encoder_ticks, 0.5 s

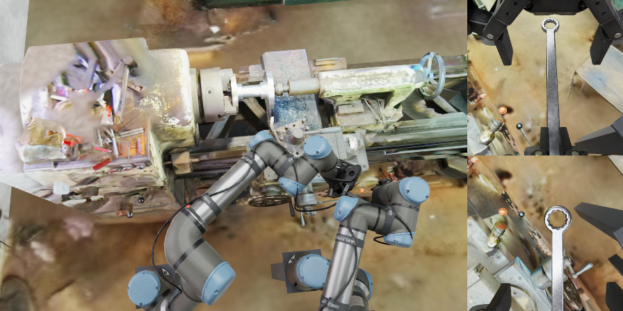R joints -112 -58 -116 -94 96 103, 214 -508 67, 5 7 -100, -82 57 0, 88. L joints -140 -120 -66 -74 58 72, 262 -439 58, -33 -47 -82, -82 58 0, 12. Camera 24 -16 1410, 29 -3 -96, -10 -100 0
771,1384,731,983,3140,3216,88,455,687,1301,1202,2709,2865,12

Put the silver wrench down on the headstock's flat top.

590,1243,861,983,3115,3008,87,455,687,1301,1202,2709,2865,0
